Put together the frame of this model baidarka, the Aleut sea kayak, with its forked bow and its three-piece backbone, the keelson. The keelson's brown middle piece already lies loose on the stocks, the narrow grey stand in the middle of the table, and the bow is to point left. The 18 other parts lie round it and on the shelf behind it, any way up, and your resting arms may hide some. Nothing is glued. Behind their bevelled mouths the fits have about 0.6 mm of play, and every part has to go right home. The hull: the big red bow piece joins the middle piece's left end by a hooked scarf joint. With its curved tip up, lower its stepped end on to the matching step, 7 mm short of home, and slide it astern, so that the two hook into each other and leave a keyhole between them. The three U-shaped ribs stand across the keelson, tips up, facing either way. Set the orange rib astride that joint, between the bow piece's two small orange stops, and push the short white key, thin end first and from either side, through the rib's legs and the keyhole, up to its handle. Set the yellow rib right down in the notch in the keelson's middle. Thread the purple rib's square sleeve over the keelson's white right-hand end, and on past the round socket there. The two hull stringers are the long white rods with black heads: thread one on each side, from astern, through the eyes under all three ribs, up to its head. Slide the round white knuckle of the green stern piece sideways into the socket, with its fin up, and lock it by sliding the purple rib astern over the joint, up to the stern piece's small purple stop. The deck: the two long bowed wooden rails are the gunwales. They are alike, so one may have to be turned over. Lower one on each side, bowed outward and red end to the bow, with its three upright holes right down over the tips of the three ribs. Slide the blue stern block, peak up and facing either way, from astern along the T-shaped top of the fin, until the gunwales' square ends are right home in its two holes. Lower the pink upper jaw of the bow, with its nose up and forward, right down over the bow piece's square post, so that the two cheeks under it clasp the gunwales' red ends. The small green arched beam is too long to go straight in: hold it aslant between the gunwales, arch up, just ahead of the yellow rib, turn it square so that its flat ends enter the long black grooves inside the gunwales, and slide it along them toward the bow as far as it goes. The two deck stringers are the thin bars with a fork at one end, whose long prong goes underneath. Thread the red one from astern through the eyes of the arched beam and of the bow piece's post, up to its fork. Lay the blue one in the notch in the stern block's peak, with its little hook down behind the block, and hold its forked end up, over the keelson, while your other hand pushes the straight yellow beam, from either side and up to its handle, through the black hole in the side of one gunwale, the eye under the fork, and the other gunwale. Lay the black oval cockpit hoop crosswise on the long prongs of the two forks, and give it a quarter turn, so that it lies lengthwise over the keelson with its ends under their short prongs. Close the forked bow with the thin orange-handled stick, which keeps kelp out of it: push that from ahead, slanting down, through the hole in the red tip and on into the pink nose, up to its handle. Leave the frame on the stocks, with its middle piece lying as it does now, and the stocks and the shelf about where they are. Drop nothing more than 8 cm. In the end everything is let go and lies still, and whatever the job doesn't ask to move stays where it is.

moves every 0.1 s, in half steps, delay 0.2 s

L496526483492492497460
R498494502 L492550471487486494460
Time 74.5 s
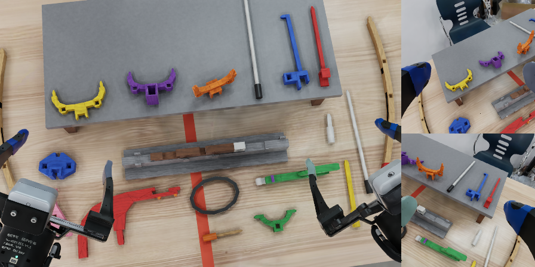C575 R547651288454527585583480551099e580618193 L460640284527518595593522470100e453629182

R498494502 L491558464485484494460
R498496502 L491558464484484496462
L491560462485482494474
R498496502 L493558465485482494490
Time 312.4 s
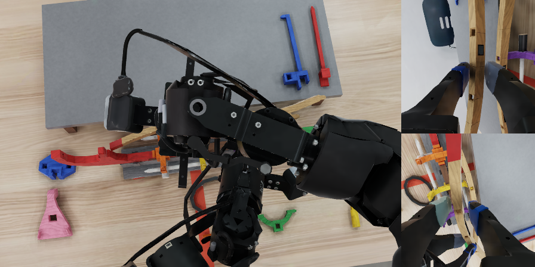C575 R494662297490597522506478597022e551616268 L520670302518545588493589456016e466639228

R506446497e515460522
R511436489500500502500e519450525
R513420494
R508450497
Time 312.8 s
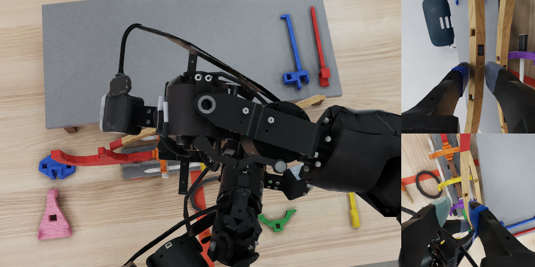C575 R495652293488597520506480598022e552612270 L520670302518545588493589456016e466639228

R518454498501504508500 L498494486
R537446497496506514500e556456505 L496486471
R546432504500508516500e568446503 L495484461
R527454510503504508500 L500492472
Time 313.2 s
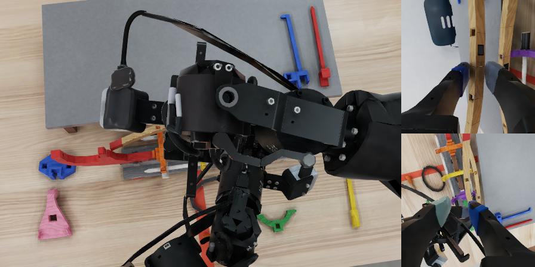C575 R498641291485597519507482598022e556606273 L519668302518544588493590457016e465640228

R533464506501504510500 L497498473493502493490
R548460504498504514500 L492500469489502489490
R563452512500508516500e580460472 L489500464488502486490
R537470507501504510500e555460481 L493500477491502491490
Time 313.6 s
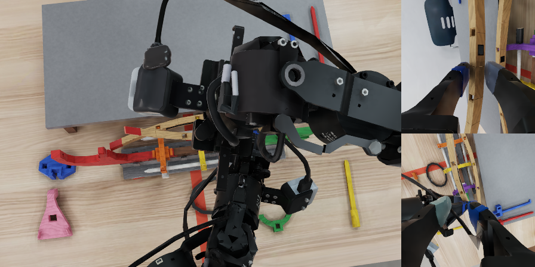C575 R505632291478596518512484598022e566599272 L518666296520545587494589455016e462640224

R547478510503504508500 L492510485490502487490
R560484502500504512500 L486520484486504482490
R580482508502508514500 L478524483484502482490
R546490502501504510500 L487514490491500489490
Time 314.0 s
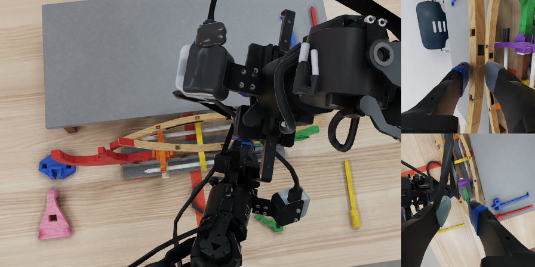C575 R515626293470594519516486598022e578594267 L516667292526550583501586449016e458640221

R530524500497506510500 L489516491491500489490
R527552495492504515500 L487524488486502482490
R541562495490506513500 L479528487484502482490
R519566494492506513500 L485528492489500489490
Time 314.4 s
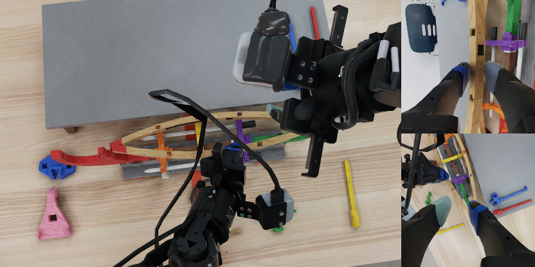C575 R523627294462590520521488597022e588594259 L514670290532553578508581442016e454639219

R499572494494506513500 L493532495493500493490
R493576491492506513500 L495538493493500493490
R499554492493504509500 L497528496495500495490
R501544494493504507500 L497516496
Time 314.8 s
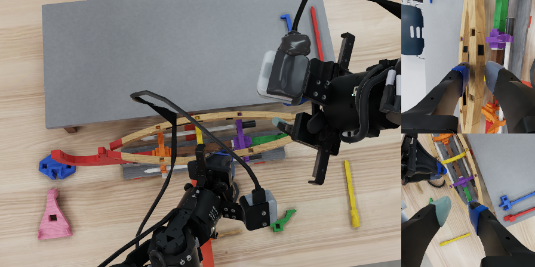C575 R525639293453586519525493597022e592598252 L511675289538555575513577437016e451638218

R496540497497504508500 L498506498
R497540496495504505500
R497534496496504503500
R496526497497502504500
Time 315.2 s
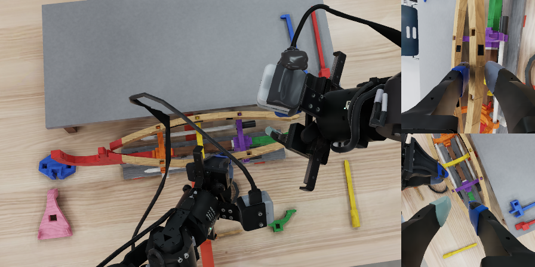C575 R524648293449584518528497596022e593600250 L511678289538556574513576436016e451638217

R498522498
R498520498497502504500
R498518498
R499520496497502504500
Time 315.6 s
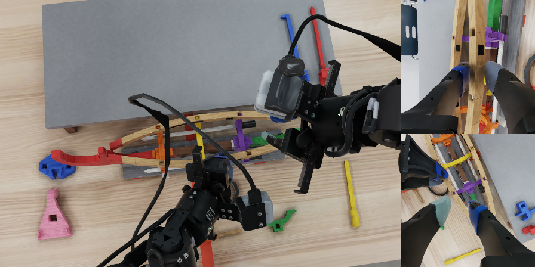C575 R523652293447583518529498596022e592602249 L511678288538556574514575436016e451638217

R498518498
R501514496
R500506498e499512496
Re499510496
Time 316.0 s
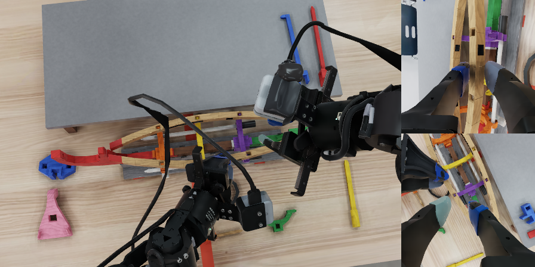C575 R523655292446582518530499595022e592603249 L511678288538556574514575436016e451638217

hold
hold
hold
L500506498
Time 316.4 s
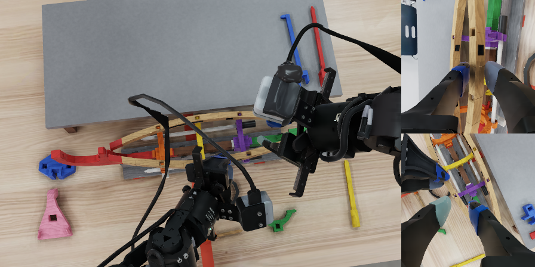C575 R523656292445582517530500595022e592604248 L511678288538556574514575436016e451638217

L502512498
L503514496
L502508498
L506502497
L506498499
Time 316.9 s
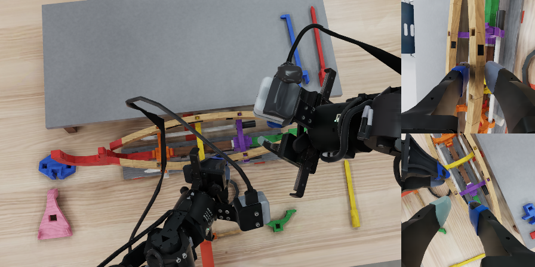C575 R523656292445582517530500595022e592604248 L510680288537556574515575435016e451638217

L506498499
L504498499
L504498499
L504500499
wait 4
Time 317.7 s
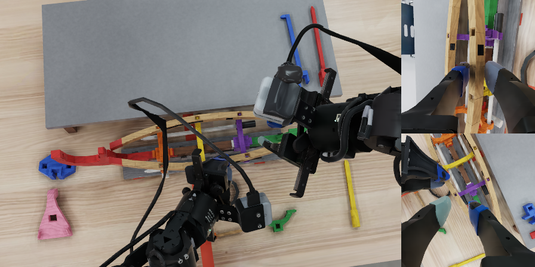C575 R523656292445582517530500595022e592604248 L511680288538556574514575436016e451638217

L500506502
L500512502
L500510502
L500508502
L500510502
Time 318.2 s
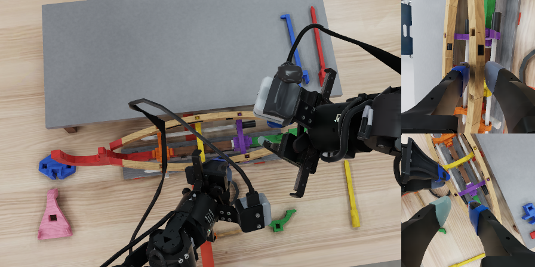C575 R523656292445582517530500595022e592604248 L511682288538556573514575435016e451638217

L500510502
L498506500500498502490
L496504499
hold
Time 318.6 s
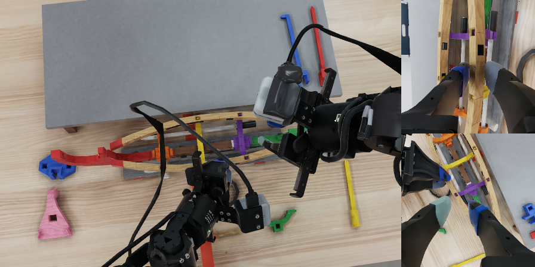C575 R523656292445582517530500595022e592604248 L511684288538556573514575435016e452639217

hold
hold
hold
L498502500498500502525
L500502500498500502525
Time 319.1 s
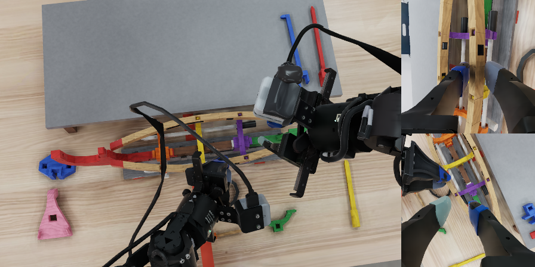C575 R523656292445582517530500595022e592604248 L511684288537556574514575436016e452639217

L500500500500500500518
hold
hold
hold
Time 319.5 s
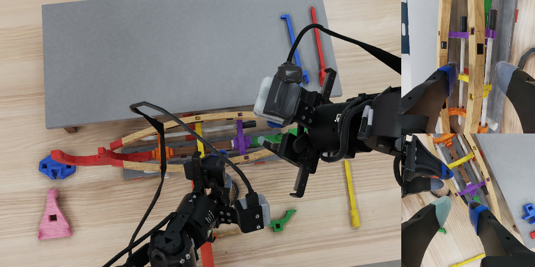C575 R523656292445582517530500595022e592604248 L510684288537557574514575435040e452639217

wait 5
L494472485
L489446472
L474450466497488490500
L460466469494476481500
L443494470491470479533
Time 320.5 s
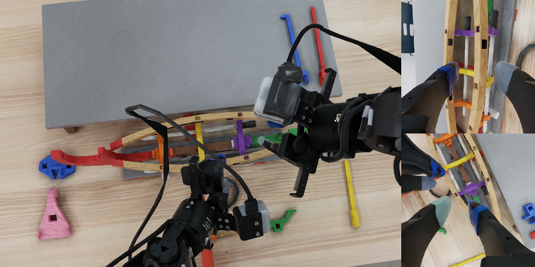C575 R523656292445582517530500595022e592604248 L509678285537557574516575435040e449638214

L439508474493470479533
L434518477493468479520
L437520476493468479500
L436518478493468479500
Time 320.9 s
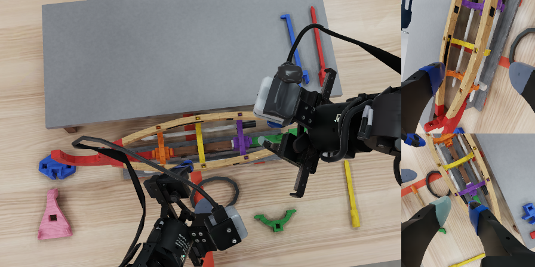C575 R523656292445582517530500595022e592604248 L498677279529556578539567437071e444635205

L437520476490470481500
L434518477492470481500
L434518477492468481500
L434520477492468481500
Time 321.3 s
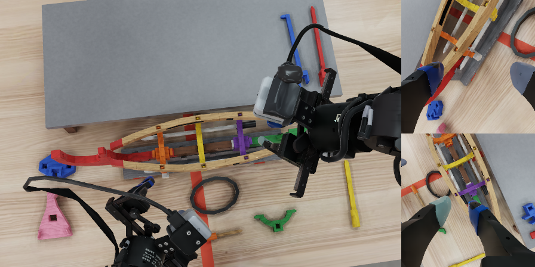C575 R523656292445582517530500595022e592604248 L486681274521557580562556444072e441631198

L435522475492470481500
L432520477492470481500
L432520477492468481500e502484468
L432520477492468481500e504486468
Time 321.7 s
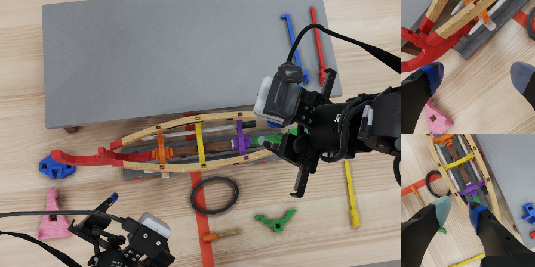C575 R523656292445582517530500595022e592604248 L474684270512558580580541457072e439627192

L433522473490468481500
L437520474490470481500
L437520476492470481500
L434520477492470481500
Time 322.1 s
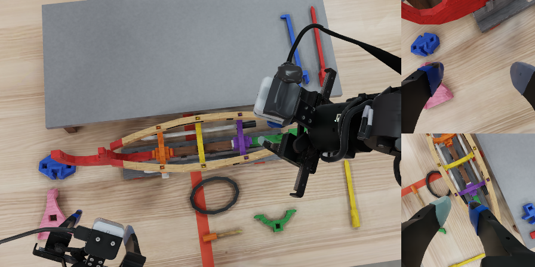C575 R523656292445582517530500595022e592604248 L461688265503562579593526476072e439624187

L437520476492472481500
L460512485495484489500
L466510485495486491500
L465510487496484487500
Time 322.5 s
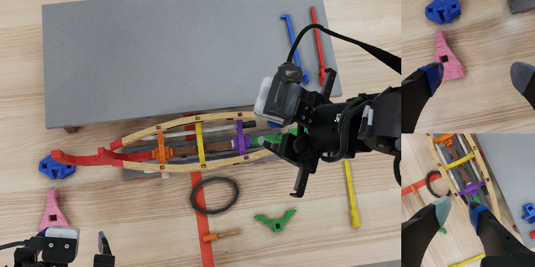C575 R523656292445582517530500595022e592604248 L450692261496566575599512494072e439622184

L461510487495482491500
L471508490497488494500
L480510495499492494500
L484512498499494496500
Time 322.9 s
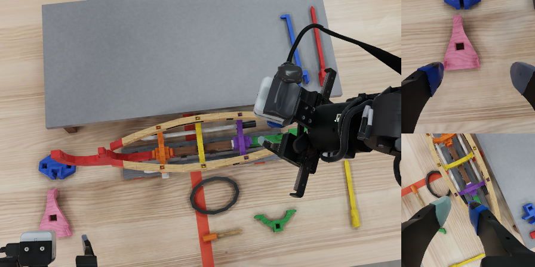C575 R523656292445582517530500595022e592604248 L444694259493568573600505505072e439621183

L486512500499494496500
L489508505501494496500
L487508504501494496500
L489508505501494496500
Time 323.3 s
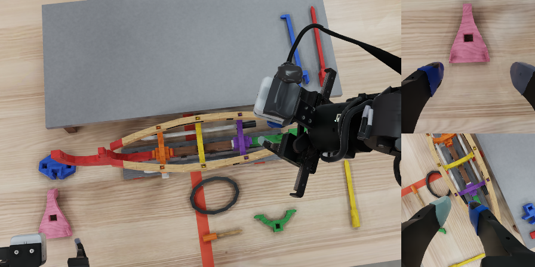C575 R523656292445582517530500595022e592604248 L441696257492570571600502509072e439622183

L489506507500494498500
L495502507
L497498506
L497498504
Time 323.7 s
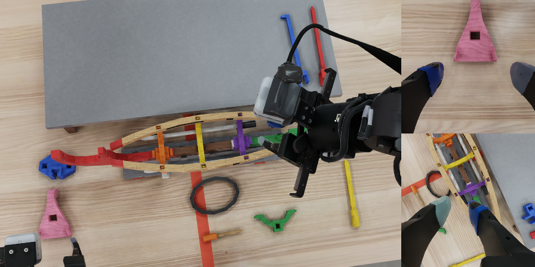C575 R523656292445582517530500595022e592604248 L439698257491571570599501512072e440623184

L499498504
hold
L499498504
L499498504
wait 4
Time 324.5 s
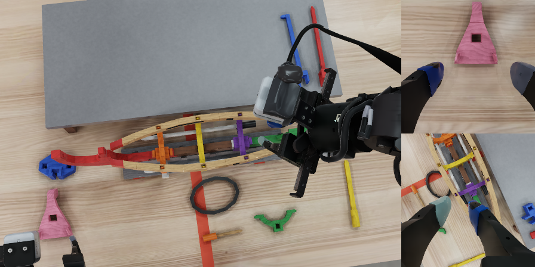C575 R523656292445582517530500595022e592604248 L439698258491570570599500513072e440623184

L499512506
L501522510
L501524510
L503518506
L499514506
L501514504
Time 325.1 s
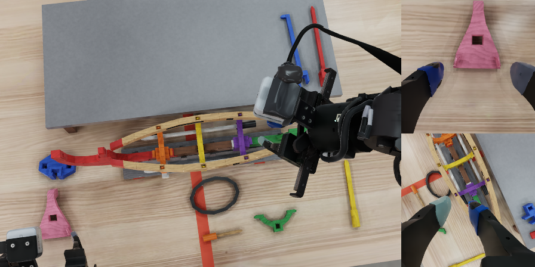C575 R523656292445582517530500595022e592604248 L438701260490570570599500514072e441626186

L501516504
L501516504
L499516506
L502510502500502500474
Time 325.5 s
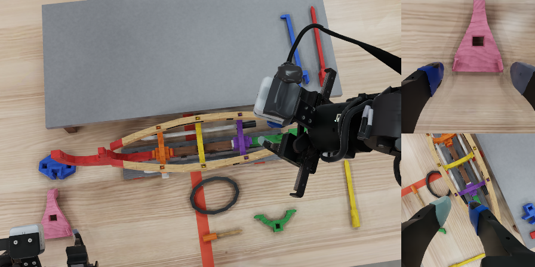C575 R523656292445582517530500595022e592604248 L438704261490570570599500514072e442627188

L502504500500502500474
L502502498500502500484
L500502498500502500489
L500502498500502500489
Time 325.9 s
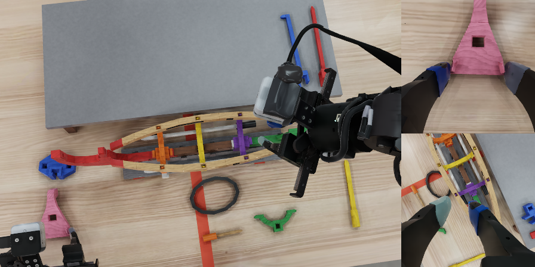C575 R523656292445582517530500595022e592604248 L438705262491570571599500514057e443628189

L502502498500502500489
hold
hold
hold
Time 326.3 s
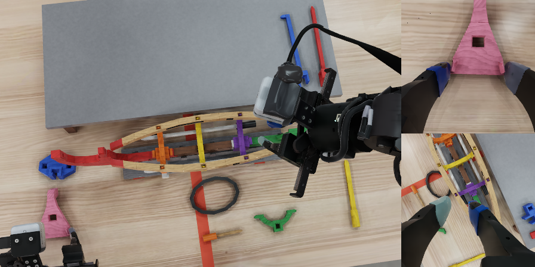C575 R523656292445582517530500595022e592604248 L438705262491570571599500513057e442628189

hold
R488502498512490500500 L503470496
R476502497526482499500 L503440492
R475502491518486502500 L499448496
R478502487512488502500 L514456488501506496490
R478502495518486498500 L531452476495514491490
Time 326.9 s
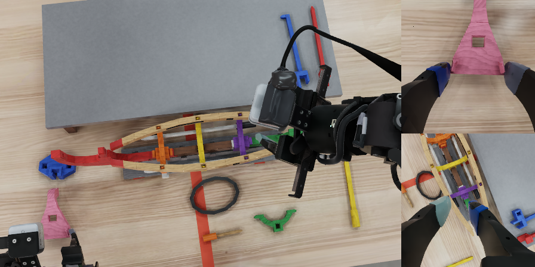C575 R521656293445581523524489596022e592605248 L439699261493570571599499511057e440625186

R473502492520484501500 L540442473495518489490
R473502488520484501500 L547444492500518488490
R475502489520484501500 L554448507498520488490
R473502488518484500500 L556448519498520488490
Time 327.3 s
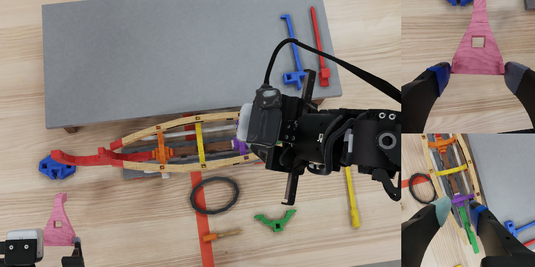C575 R518657293444578529515475596022e591606248 L446690258504572569600493502057e436617183

R481502491510490501500 L532464514501512494490
R481500491512490502500 L532466520501512494490
R480500495518488500500 L539462529497514492490
R473502488518484500500 L551448543502518488490
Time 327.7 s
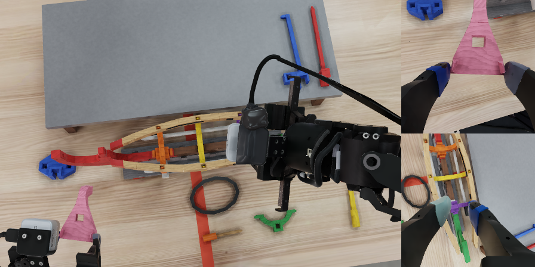C575 R514657292443575533506464593022e590608248 L455682259517573566599486491057e432614184

R481502489510490501500 L532462530503512492490
R481502491512490502500 L528466532501512492490
R480500495518486500500 L535464539497516490490
R473502488518484500500 L541452556502520488490
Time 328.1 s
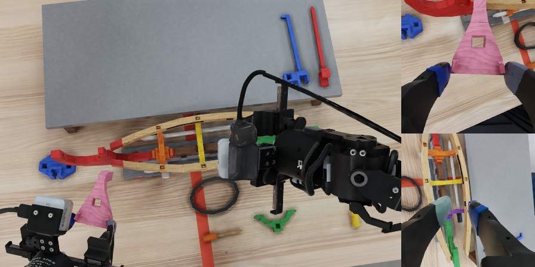C575 R511657292441571537499453588022e589609248 L462676265528573563596479481057e430615188

R483502492512490502500e495518491 L525468538503512492490
R481502489512490502500e493520489 L519472543503512494490
R479500493516488500500 L524474551497516490490
R473498490518484500500 L525464574502518488490
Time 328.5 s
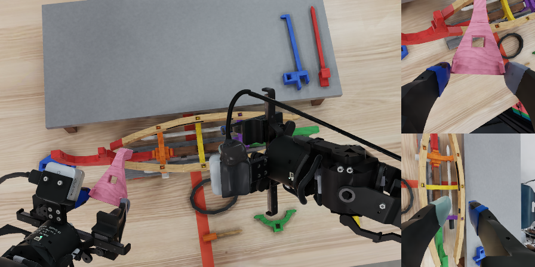C575 R508658291438568540491443582022e588611248 L469670272539572558592473471057e429619195

R483498492512490502500 L512476550503508494490
R481502491516486502500 L503488523
R471502492526480499500
R465506489528478500500e485526492
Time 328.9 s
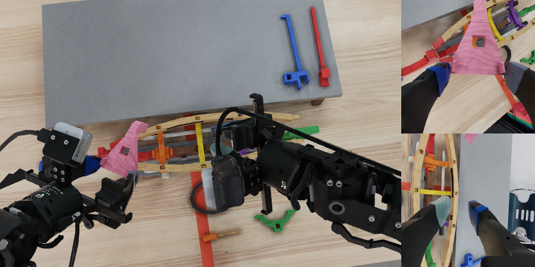C575 R505657291435563543484433573022e587614248 L472665282548569554587468463057e430623204

R465508489530478500500e483528490
R469508490529478498500
R469504492531478498500
R467506492531478498500
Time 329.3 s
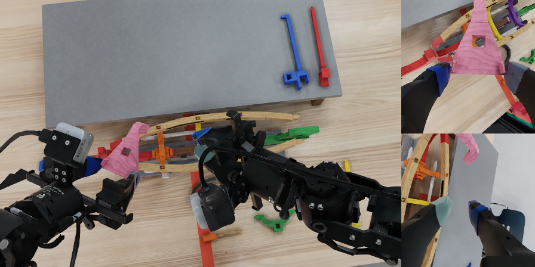C575 R498657290429554546473419553022e584617247 L472665282548569553587468462057e430623204

R467504494531478498500e481524491
R467502494531476498500e481526487
R469506494530478500500
R471508494530480500500
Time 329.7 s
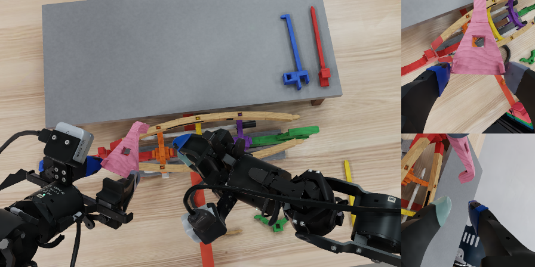C575 R492658289423544545465411527022e581620247 L472665282548569554587468463057e430623204

R473508492527480497500
R480504495518486498500e485516492
R484500502512492500500e485518488
R485502504506496501500
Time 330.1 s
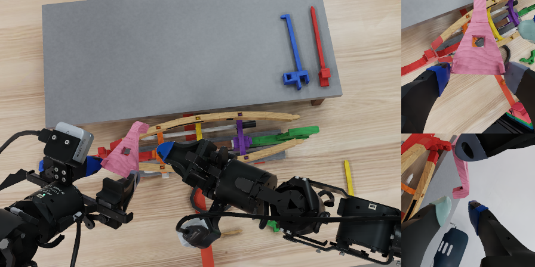C575 R486659288417537542461408504022e578623247 L472665282548569554587468463057e430623204

R484506502506494499500
R485504504506494499500
R483502504508494501500
R488500502506494501500e487512492
